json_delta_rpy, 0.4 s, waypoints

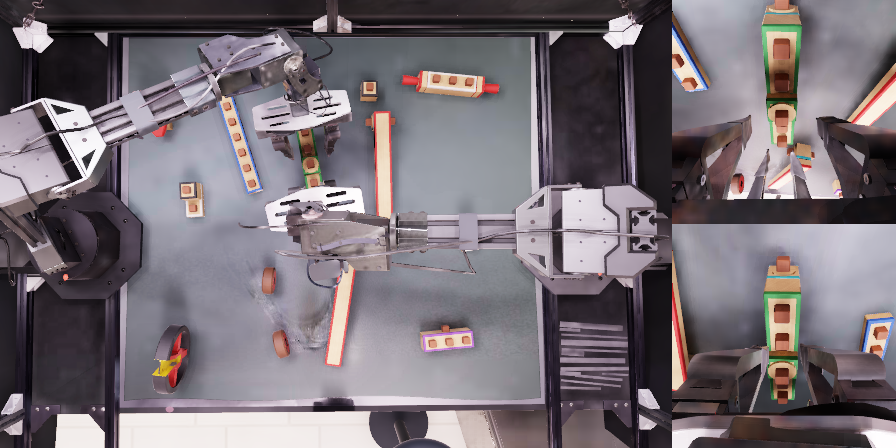R 91 31 104, 33 4 -94, -17 98 -2, 23. L 158 39 113, -37 -7 -93, 18 -98 0, 54. Camera 0 -1 846, 4 -1 -100, -1 -100 1

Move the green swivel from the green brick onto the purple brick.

{"right": {"position": {"x": 12.4, "y": -0.7, "z": -27.2}, "rotation": {"roll": -0.1, "pitch": -0.2, "yaw": -0.2}, "grip": 0.43}, "left": {"position": {"x": -13.4, "y": -0.6, "z": -27.2}, "rotation": {"roll": -0.2, "pitch": 0.0, "yaw": -0.3}}}
